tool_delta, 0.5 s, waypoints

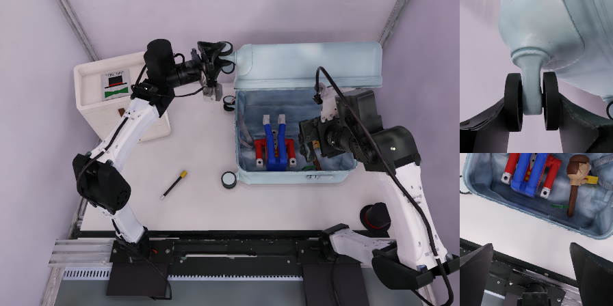R 207 624 402, -25 71 66, 94 0 35, 84. L -41 529 650, 92 3 38, 0 100 -8, 44. Camera 971, -3 85 52, 100 4 0

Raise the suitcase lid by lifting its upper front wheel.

R500500500500500500501 L457463521516495536456
